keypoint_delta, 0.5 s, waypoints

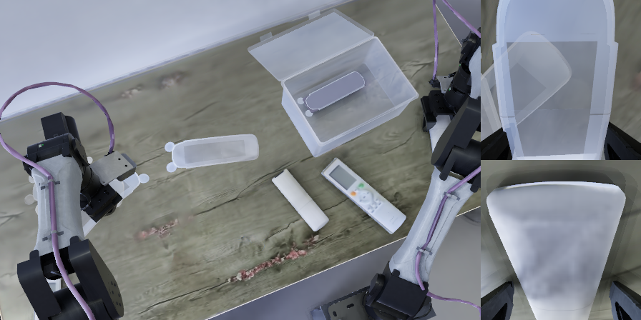R 462 1033 425, 0 96 -27, 100 0 0, 70. L -289 976 240, 2 100 -5, 72 -5 -70, 62. Camera 1047, 0 95 32, 100 0 0

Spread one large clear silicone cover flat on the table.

R500509502504500497495500499 L550487474509504542478496473
